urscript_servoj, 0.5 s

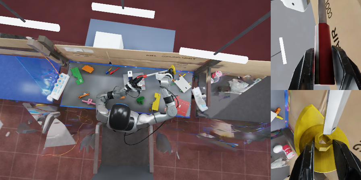R joints -72 -80 47 -4 -27 21 72, 385 -284 251, 70 -31 -65, 72 30 63, 21. L joints -45 28 -56 -20 95 23 -15, 313 -78 245, 67 -66 34, 63 25 -74, 19. Camera 55 -72 1270, 15 2 -99, 15 -99 0
servoj([-1.2642, -1.3991, 0.8120, -0.0687, -0.4695, 0.3608, 1.2527]) # right
rq_move(190) # right
servoj([-0.7774, 0.4888, -0.9817, -0.3489, 1.6596, 0.4039, -0.2612]) # left
rq_move(196) # left

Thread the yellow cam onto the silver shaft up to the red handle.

servoj([-1.2685, -1.4004, 0.8078, -0.0597, -0.4742, 0.3626, 1.2493]) # right
rq_move(255) # right
servoj([-0.7764, 0.4875, -0.9836, -0.3547, 1.6693, 0.4087, -0.2609]) # left
rq_move(255) # left
